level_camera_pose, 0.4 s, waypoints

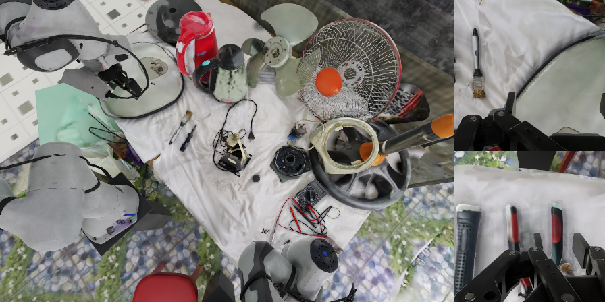R 139 842 -144, -19 95 -23, -76 1 65, 38. L -345 667 422, 0 100 0, -91 0 42, 88. Camera 875, 0 95 30, 100 0 0
R535711214481595477424501565038 L414667356500600500409500542088

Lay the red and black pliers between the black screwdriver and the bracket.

R535713215479595477426500567038
